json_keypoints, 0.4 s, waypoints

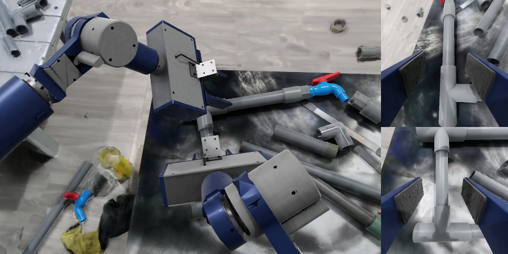R 484 108 75, 48 11 -87, 22 -97 0, 53. L 627 102 84, 21 -57 -79, -97 -23 -9, 54. Camera 295 74 661, 39 13 -91, 11 -99 -9
{"right": {"points": [426.1, 94.9, 179.8, 475.7, 143.1, 75.2, 491.9, 72.4, 75.5]}, "left": {"points": [602.1, 171.1, 178.6, 591.7, 93.7, 80.3, 663.1, 110.8, 86.9]}}

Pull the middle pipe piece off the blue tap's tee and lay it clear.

{"right": {"points": [426.7, 97.8, 136.0, 476.2, 147.7, 32.2, 493.8, 77.5, 32.1]}, "left": {"points": [598.6, 177.1, 121.1, 587.8, 99.6, 22.8, 659.6, 117.7, 28.8]}}
